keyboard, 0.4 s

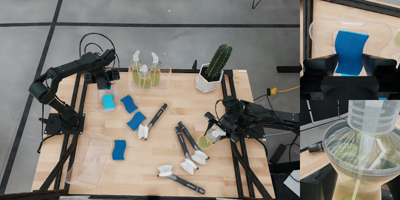R 297 889 192, -67 33 -66, -71 -3 71, 49. L -252 939 534, -1 99 14, 99 -2 17, 51. Camera 1039, 1 92 40, 100 -1 0

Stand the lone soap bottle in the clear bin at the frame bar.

R> x42 L> f53 w2 x41
